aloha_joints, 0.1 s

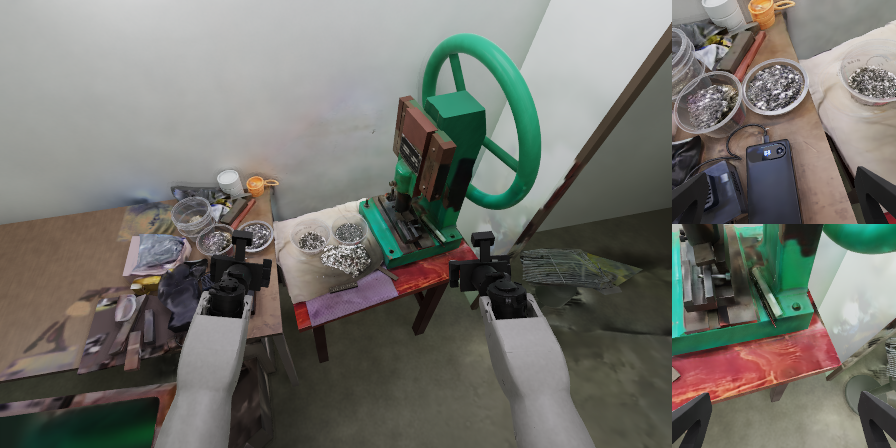R joints 5 -8 1 98 1 -40 0, 609 -274 206, 81 -6 -58, 3 -99 14, 89. L joints -5 10 -1 -98 -1 40 -1, 609 291 207, 80 10 -59, -1 -98 -18, 90. Torso joints -170. Base. Camera 158 60 914, 63 0 -78, 1 -100 0
[-0.080, 0.166, -0.013, -1.714, -0.013, 0.700, -0.015, 1.00, 0.081, -0.137, 0.009, 1.716, 0.010, -0.692, 0.009, 0.99, -0.170, 0.000, 0.000, 0.000]

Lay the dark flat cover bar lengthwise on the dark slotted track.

[-0.080, 0.166, -0.013, -1.714, -0.013, 0.700, -0.015, 0.99, 0.081, -0.137, 0.009, 1.716, 0.010, -0.692, 0.009, 0.99, -0.170, 0.009, 0.002, 0.000]
